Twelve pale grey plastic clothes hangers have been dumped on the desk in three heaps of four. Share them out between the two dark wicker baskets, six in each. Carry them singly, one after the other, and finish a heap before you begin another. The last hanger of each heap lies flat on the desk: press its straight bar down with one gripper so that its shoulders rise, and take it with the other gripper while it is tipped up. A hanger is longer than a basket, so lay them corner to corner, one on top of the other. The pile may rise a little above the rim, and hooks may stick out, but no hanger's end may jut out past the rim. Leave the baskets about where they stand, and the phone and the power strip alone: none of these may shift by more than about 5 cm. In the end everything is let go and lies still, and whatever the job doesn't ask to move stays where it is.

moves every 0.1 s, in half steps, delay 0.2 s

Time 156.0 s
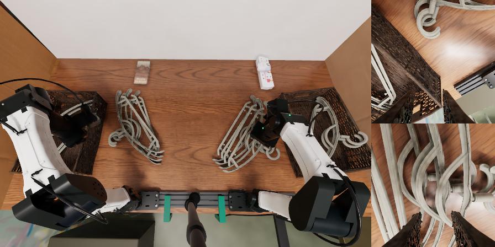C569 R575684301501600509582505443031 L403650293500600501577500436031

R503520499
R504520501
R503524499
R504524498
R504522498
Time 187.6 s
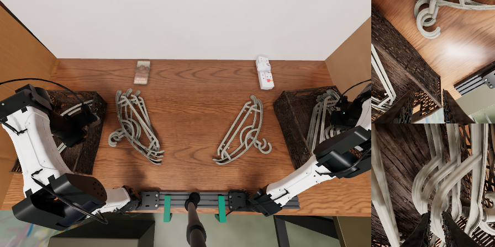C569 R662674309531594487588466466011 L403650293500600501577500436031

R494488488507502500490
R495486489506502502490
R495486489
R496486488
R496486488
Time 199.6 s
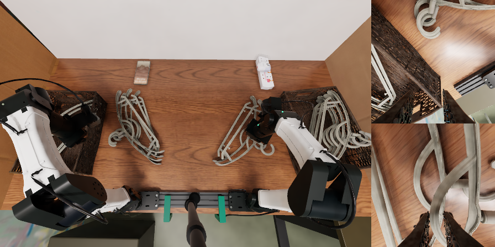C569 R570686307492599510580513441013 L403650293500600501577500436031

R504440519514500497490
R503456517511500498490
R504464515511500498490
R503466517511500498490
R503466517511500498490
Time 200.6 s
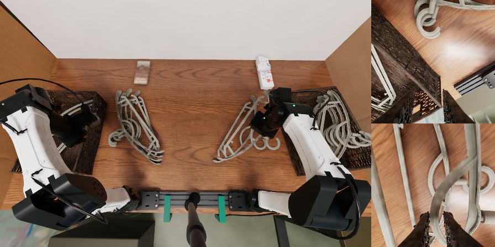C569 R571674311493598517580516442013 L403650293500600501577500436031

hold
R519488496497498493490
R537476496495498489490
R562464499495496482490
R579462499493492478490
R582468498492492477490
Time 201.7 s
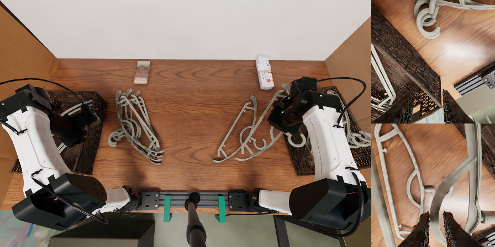C569 R588661309509599512582500443013 L403650293500600501577500436031

R579492491482490480490
R593488492482490477490
R573496492485492483490
R572496491483490483490
R579496491481490482490
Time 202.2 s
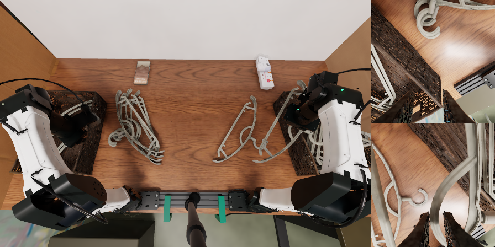C569 R602655308522597508583486446013 L403650293500600501577500436031

R593490492480492479490
R575498491481492485490
R575498491481492485490
R579496491479492485490
R593492492478492482490
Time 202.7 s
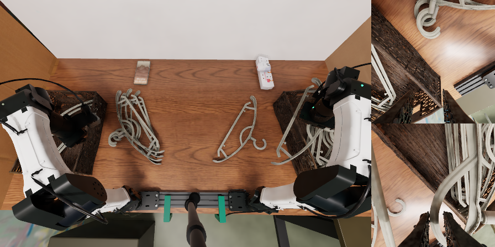C569 R617650307533594503582473451013 L403650293500600501577500436031

R573498492480492486490
R573498492479492488490
R579494494477492487490
R595492496477494484490
R576500492479494488490
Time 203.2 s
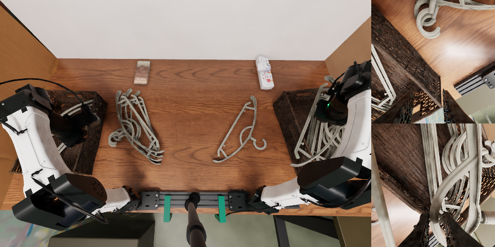C569 R631644307543590498580461455013 L403650293500600501577500436031

R576500492478494490490
R579496494478494490490
R593492496476494488490
R575502494478496492490
R571510496479496495490
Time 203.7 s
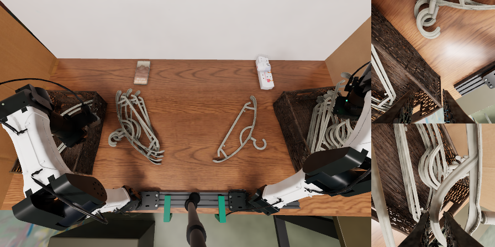C569 R646638308551586493577451460013 L403650293500600501577500436031

R563514497480496498490
R564518498481496499490
R557522495482498502490
R549522495483498503490
R537524496487498501490
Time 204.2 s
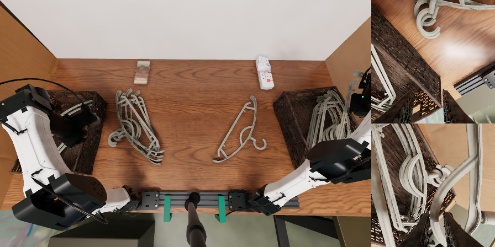C569 R656635308554583488576445465013 L403650293500600501577500436031

R527532497489498505490
R519540496492500509490
R519546496493500510490
R516552494492500512490
R514554497493500514490
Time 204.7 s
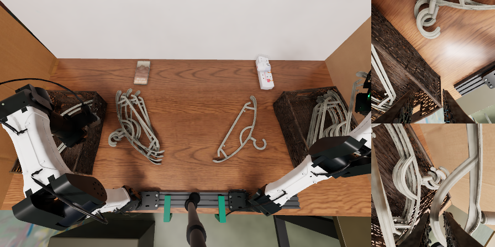C569 R659635308555583487576445466013 L403650293500600501577500436031

R511554498493500514490
R513550499494500513490
R511544498493500510490
R511542498493500510490
R511542498492500509490
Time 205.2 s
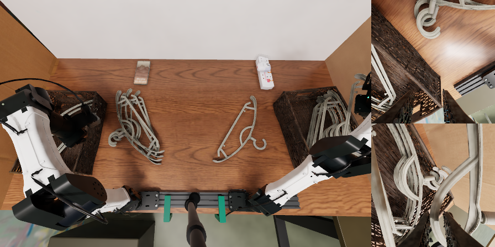C569 R660637308552584487577447466013 L403650293500600501577500436031

R511542498492500509490
R511542498492500509490
R509536497494500508490
R504524498497500505490
R503512499
hold
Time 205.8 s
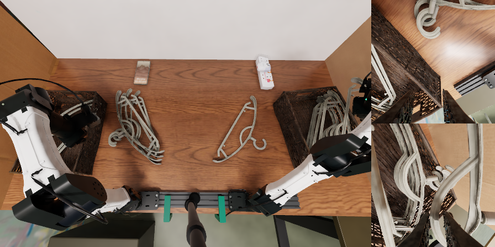C569 R661642308549586485579448467013 L403650293500600501577500436031

hold
R500496500
R500496500
R500496500
R500496500
R498496499
R498496499
R498494499
R500492500
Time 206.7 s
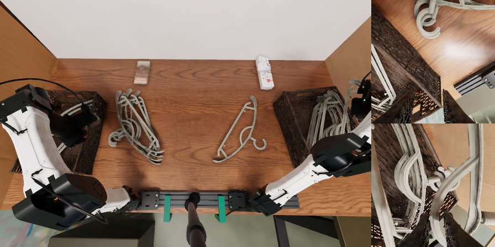C569 R661644308548586484580449468013 L403650293500600501577500436031

R500492500
R500510500502498504490
R501528498503496509490
R498550496504496515490
R496556492506496519490
R493550493511496520490
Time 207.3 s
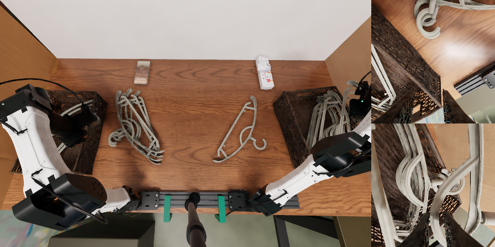C569 R662648308546587484581451468013 L403650293500600501577500436031

R493540495512496518490
R492524497510496514490
R491520499509496511490
R491520499508496510490
R491524499506496512490
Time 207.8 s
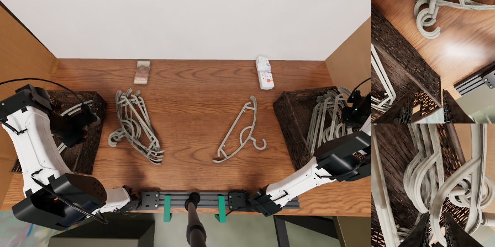C569 R663660307536592488586462466013 L403650293500600501577500436031

R490522498504496512490
R490518498500496510490
R490520498499496509490
R491524496499496509490
R491528496499496509490
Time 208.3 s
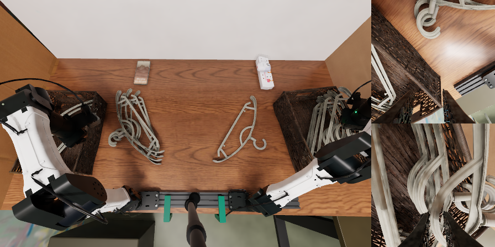C569 R663663307533594493587467464013 L403650293500600501577500436031

R491534496499496512490
R492534494498496510490
R492532494498496510490
R492532494496496509490
R492532494496498509490
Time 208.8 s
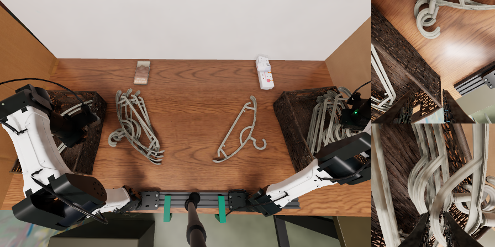C569 R663663307533594494587467464013 L403650293500600501577500436031

R492532494495498511490
R492532494495498511490
R492532494496498509490
R493530495494498508490
R492524494493496507490
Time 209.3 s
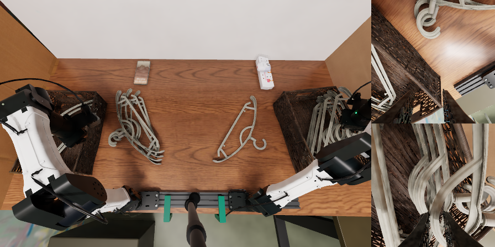C569 R663664307532595495588469464013 L403650293500600501577500436031

R495514497492496504490
R497512498493496503490
R497508498494496501490
R497506498494496501490
R498506496494496501490
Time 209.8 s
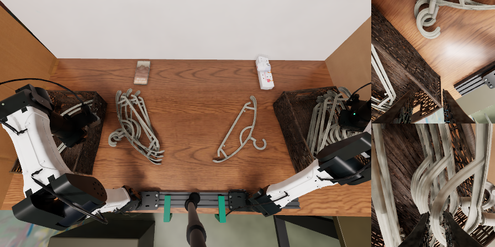C569 R662666307530595496588471463013 L403650293500600501577500436031

R499506494494496501490
R499506494494496501490
R499506494494496501490
R501504496494496501490
R501504496
R501504496
R501504496
R501502496
R501502496
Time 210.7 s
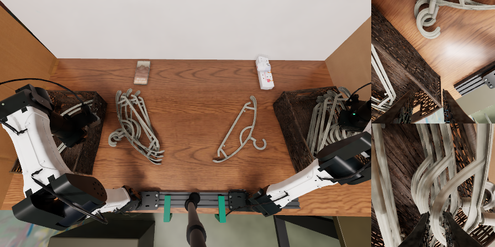C569 R662667307529596495588471463013 L403650293500600501577500436031

R501504496
R501502496
R501502496
R501502496
R498494496494498498490
R496486495492498497490
R496478492491498496490
R493472495493498493490
R493466500495500489490
R492462502496500488490
R498460503499502487490
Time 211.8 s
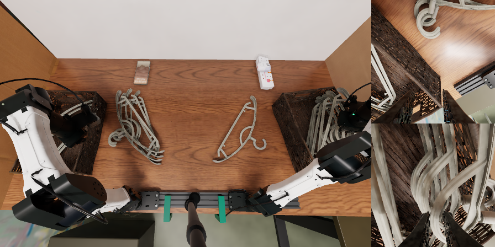C569 R661667306527596491589471465013 L403650293500600501577500436031

R508458503504506483490
R512458504509510484490
R512458504510510485490
R511458505510510485490
R511458505510510485490
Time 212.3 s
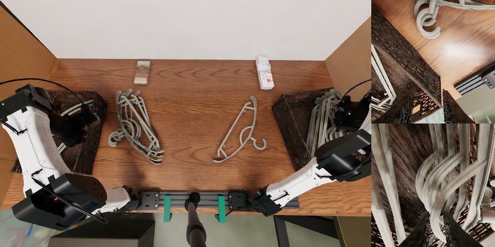C569 R659667306527595486591470471013 L403650293500600501577500436031

R511460505510510485490
R510460507511508488490
R507462505510506490490
R507464505510506490490
R505466506510504492490
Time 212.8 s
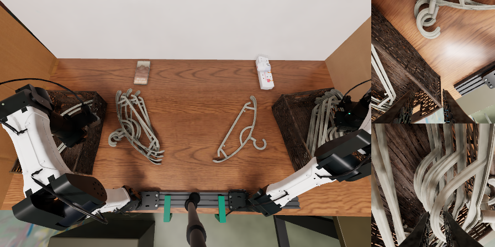C569 R659667305528595485590468470013 L403650293500600501577500436031

R504476508509504494490
R502492508507502500490
R498504506
R497506505
R495508507
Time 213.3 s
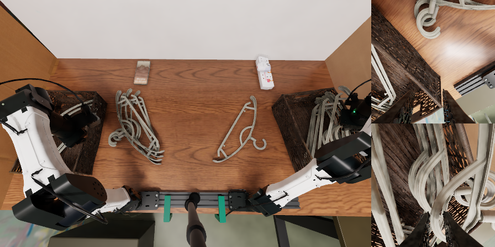C569 R660661305533593487587464466013 L403650293500600501577500436031

R497508505
R498506503
R499506502
R499506502
R500508500
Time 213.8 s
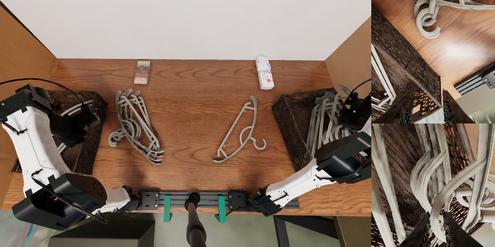C569 R660661306532594489588466466013 L403650293500600501577500436031

R500506500
R500506500
R501508496496498499490
R501508491494496498490
R502510487490494498490
R504510483488494496490
R504508481486494495490
R505508479486492495490
R503506482489494495490
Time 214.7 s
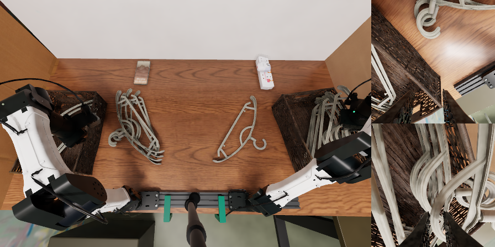C569 R660662305533594488588465467013 L403650293500600501577500436031

R502502487491494496490
R501496488493496495490
R502494490495496497490
R501494491495498497490
R501494491495498497490
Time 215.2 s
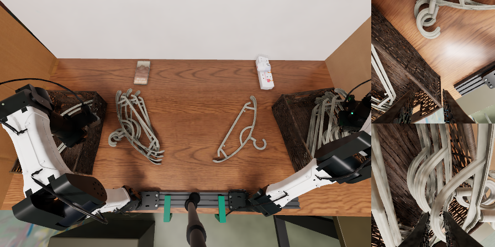C569 R660663304533593485588464470013 L403650293500600501577500436031

R500496493
R499496494
R499494497
R499494497
R499496497
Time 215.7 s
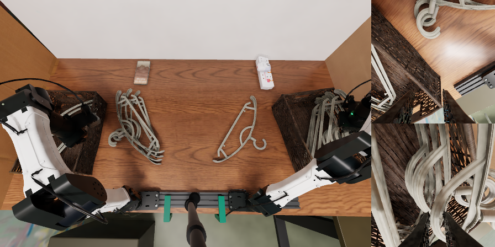C569 R661663303534593483588462471013 L403650293500600501577500436031

hold
hold
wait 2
R498508499496498499490
R497514501493498500490
R498520499492498502490
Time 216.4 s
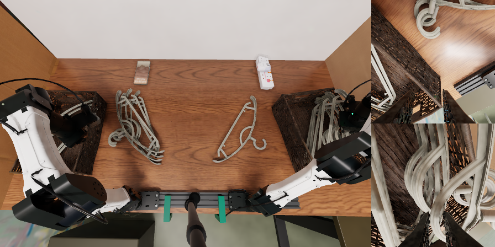C569 R660662303535592484588462471013 L403650293500600501577500436031

R500524500492500502490
R501528498492500504490
R501532498491500503490
R501538498491502503490
R501544498489502505490
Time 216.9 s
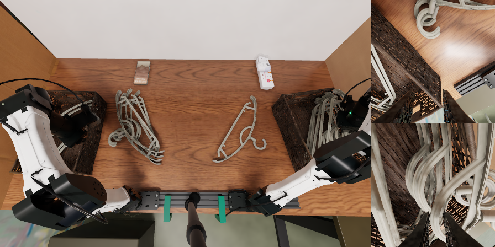C569 R660663304536592482588461473013 L403650293500600501577500436031

R502540497491502506490
R504540498491502506490
R504540498491502506490
R504540498491502506490
R504540498491502506490
R504540498491502506490
R501536498494502505490
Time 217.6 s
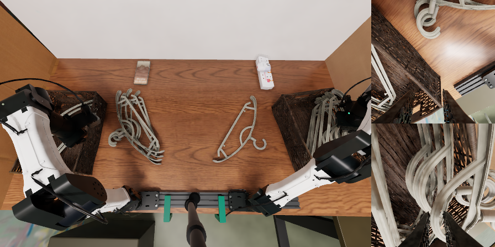C569 R660663304536591481588459474013 L403650293500600501577500436031

R500524500497502505490
R500520500
R500516500
R500514500
R499514502
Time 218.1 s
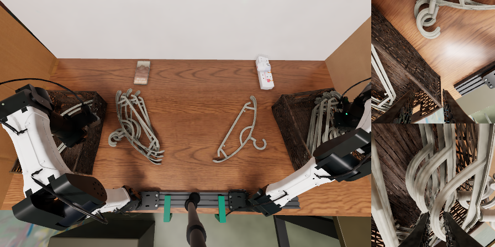C569 R660666304536591479588460474013 L403650293500600501577500436031

R499514502
R499514502
R499512502
R497512501
R499512502
R499512502
R499512502
R497512501
R496512502
R496512502501500503520
R497512501501500503520
R496510502501500503515
R499488504
R499480509508500498500
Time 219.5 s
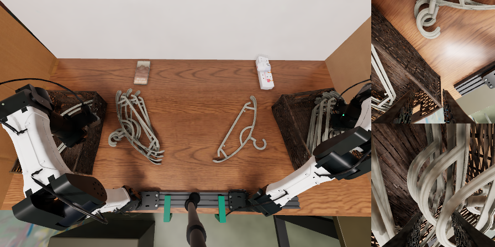C569 R660670303533591475589461476031 L403650293500600501577500436031

R499480509508500498500
R499482509508500498500 L522504500502500497477
R500482507507500497500 L543508501505500493477
R497470508507500497500 L572514498508498488490
R493460510507500497500 L585512500515496486500
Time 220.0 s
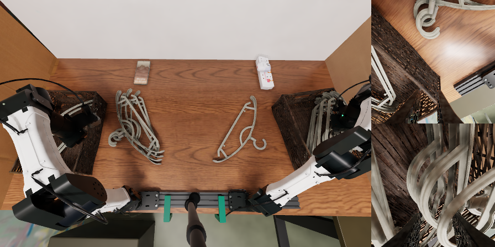C569 R660670303533591475589461476031 L405651293502600499576498435007

R490454510507500497500 L585510500516494487500
R488444511506500495500 L589510501516494484500
R479436512505502493500 L592514500514492483500
R475428515506502492500 L595516500515492481500
R484440513506502492500 L570510500511492484500
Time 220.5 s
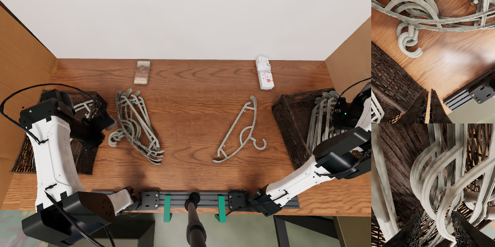C569 R658667304531592477590463475031 L420654293508600506575499434007

R463454511508504491500 L570510500511492484500
R440464510510506492500 L577514502511492484500
R414470509511508495500 L592516498511492481500
R435476509510508492500 L568508496509492484500
R436488504509510494500 L568510496510490482500
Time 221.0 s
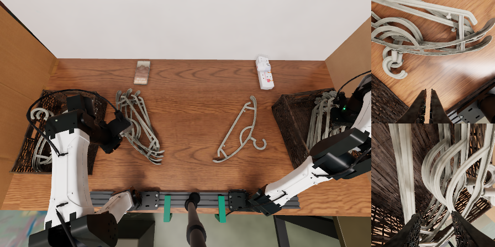C569 R650660306532592479590464475031 L435657293515598515575498434007

R431498501509512494500 L574514498510490482500
R417500504511510495500 L589516494509492480500
R433494505511510495500 L569510495505492482500
R434494503511510495500 L568512493505490482500
R430500503511512495500 L574516495507490483500
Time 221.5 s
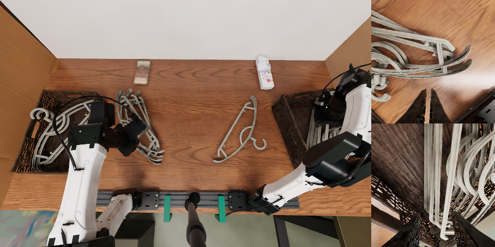C569 R633659308532593484589465471031 L451660293524594523574497433007

R417504504511512495500 L586518491506492480500
R436500504509510494500 L563512490501490484500
R437500503509512494500 L563514490501488484500
R433504502509514494500 L569516495504488483500
R419506505511512495500 L579520491507490483500
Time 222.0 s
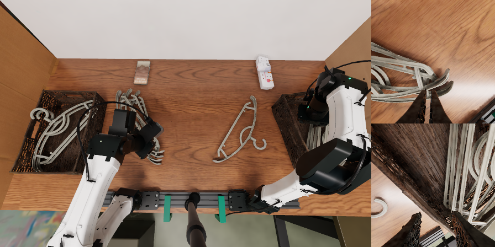C569 R619661309532594488588466467031 L465663294532590530574496433007

R439502504511512495500 L553516490501488488500
R439502504511512495500 L550518491500486490500
R434504503509514494500 L557518498505486489500
R419506505509512494500 L568522496506488487500
R440504502509512494500 L545520495503486492500
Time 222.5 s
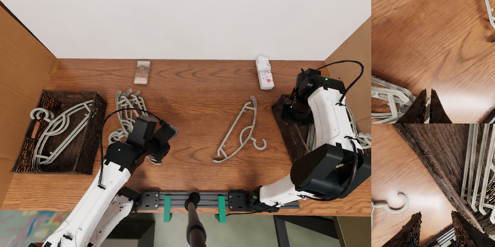C569 R605662311532594491587467463031 L480665294540585535573493432007

R440502502507514493500 L546522497503486492500
R436502504507516493500 L553524500504486491500
R422504507507514493500 L564530498504488491500
R442504499505514493500 L543530498501488496500
R443506497502514494500 L543530501503486495500
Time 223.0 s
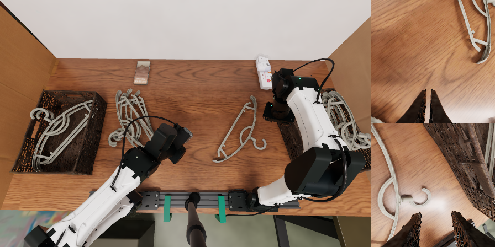C569 R588664315533594496586468459031 L497667293549577541572490431007

R437508500500514493500 L552528502506488492500
R423510505500514493500 L563532500506488492500
R444510510500512493500 L540532501502488497500
R444506517501514491500 L541530504502488497500
R439502518501514491500 L549528507506488495500
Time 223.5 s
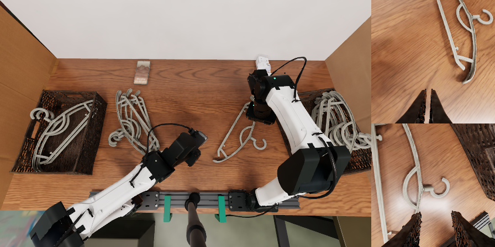C569 R574664315534594496584468456031 L510670293555571545572488431007

R422504524502514490500 L564532506508490491500
R441506518501512491500 L543528505505490496500
R449508518501514491500 L535528509504488498500
R457506516501512491500 L536520515508490496500
R456508518501510491500 L541518514508492496500
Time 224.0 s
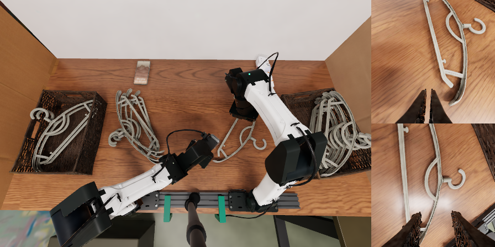C569 R559665318536593493581466453031 L523676293558565549572487432007

R461510514500510490500 L536514515505492496500
R470508511500508490500 L533502516506492495500
R487516508500506493500 L530494520506492495500
R501518506500506493500 L524494521506494495500
R509522504500504493500 L520496524505494496500
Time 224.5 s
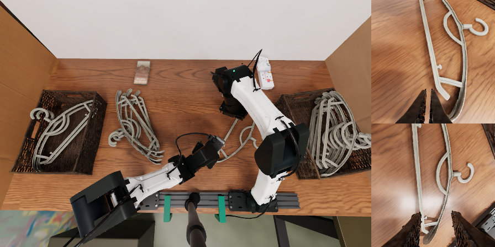C569 R552666320537593492579464450031 L529681293558564551573488432007

R512526501498504492500 L518498523502494497500
R514530497496502492500 L518496523503494495500
R518530495496502492500 L520494521503496495500
R517526497496502492500 L516494519505496496500
R513518495496500492500 L513492516504496498500
